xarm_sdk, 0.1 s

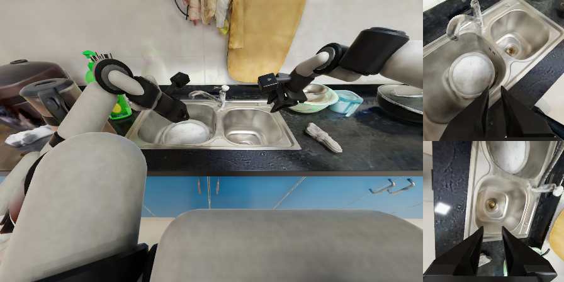R 479 -150 168, 29 27 -92, 93 16 34, 35. L 467 158 136, 50 -42 -76, -64 -77 0, 22. Base. Camera 65 58 420, 70 1 -72, 0 -100 -1
right.set_servo_cartesian([478.8, -149.8, 168.1, 159.6, -11.6, 103.9])
right.set_gripper_position(330)
left.set_servo_cartesian([466.6, 158.3, 135.8, 179.7, -40.5, -39.8])
left.set_gripper_position(208)
base.move(0.0, 0.0, 0.0)

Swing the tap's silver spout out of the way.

right.set_servo_cartesian([478.9, -149.9, 168.0, 159.6, -11.7, 103.8])
right.set_gripper_position(328)
left.set_servo_cartesian([466.6, 158.5, 135.7, 179.7, -40.4, -39.8])
left.set_gripper_position(210)
base.move(9.7, -1.1, 0.0)
